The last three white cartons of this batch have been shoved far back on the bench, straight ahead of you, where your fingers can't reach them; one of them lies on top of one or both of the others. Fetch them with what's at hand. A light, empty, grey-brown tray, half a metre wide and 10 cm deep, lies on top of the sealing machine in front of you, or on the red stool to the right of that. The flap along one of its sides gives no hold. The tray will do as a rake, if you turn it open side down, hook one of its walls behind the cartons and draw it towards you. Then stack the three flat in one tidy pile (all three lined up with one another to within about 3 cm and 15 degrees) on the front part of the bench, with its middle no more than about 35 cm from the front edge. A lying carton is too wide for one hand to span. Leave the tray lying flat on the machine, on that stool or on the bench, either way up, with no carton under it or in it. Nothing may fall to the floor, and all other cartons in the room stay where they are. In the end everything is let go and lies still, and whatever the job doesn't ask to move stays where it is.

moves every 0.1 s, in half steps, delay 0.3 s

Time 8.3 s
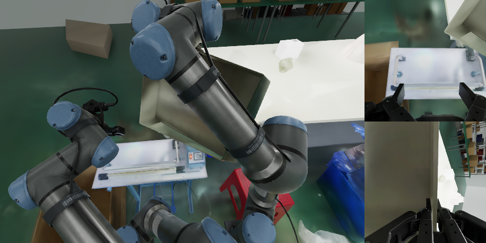C548 R514572411548553570536415540009 L417643362496588547599499512087

R528446563536498478492
R528444563536500478492
R526444563536500478492
R525442560536500478492
R522444555534500477492
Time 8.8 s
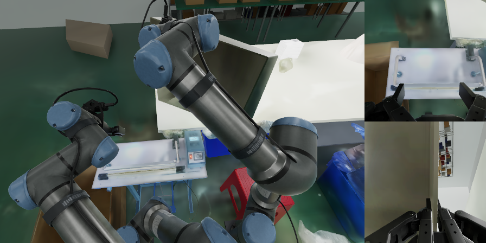C548 R520560425553520582519403512009 L417643362496588547599499512087

R524442550534500479492
R521446546534502479492
R522446545534502479492
R522446543532502479492
R523444539531500481492
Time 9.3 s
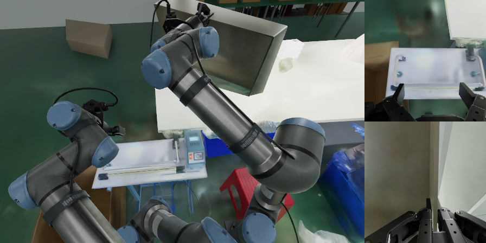C548 R525547439554487583501401484009 L417643362496588547599499512087

R521446538530500478492
R516464522519500487492
R508488509508500494492
hold
hold
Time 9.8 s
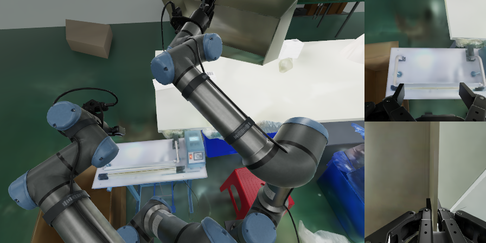C548 R529535448549458576484410460009 L417643362496588547599499512087

R505494497
R505496497
R505496497
hold
hold
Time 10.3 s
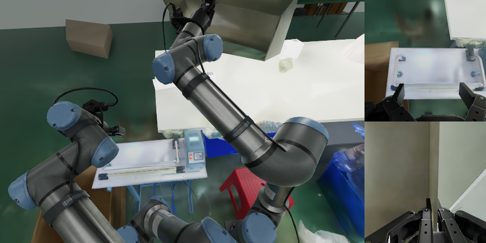C548 R529534449549456575483411458009 L417643362496588547599499512087

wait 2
R500504506
R500512525508500501492
R500526554515498499492
R503544585525494495492
R510564608529490495492
R521586626532484493492
